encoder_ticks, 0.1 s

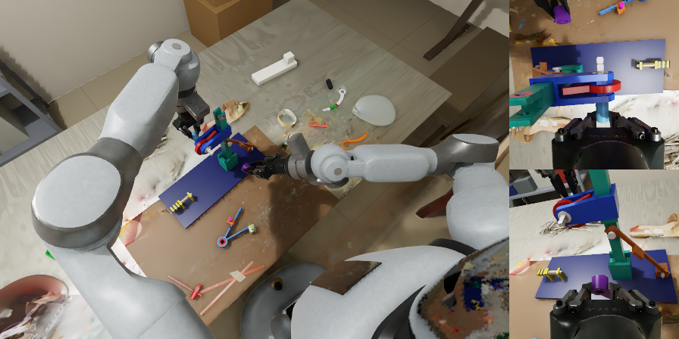R joints -37 37 -27 124 92 -26 43, 467 -65 188, 63 42 -65, 32 -91 -28, 28. L joints 146 80 -95 -57 -7 -35 72, 625 34 255, 9 1 -100, -15 99 0, 20. Camera 138 129 960, 36 -24 -90, -55 -83 0
1625,2475,1737,3456,3091,1758,2533,28,3709,2953,972,1404,1967,1648,2862,20

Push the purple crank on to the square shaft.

1632,2503,1779,3435,3180,1781,2514,0,3709,2953,972,1404,1967,1648,2862,0
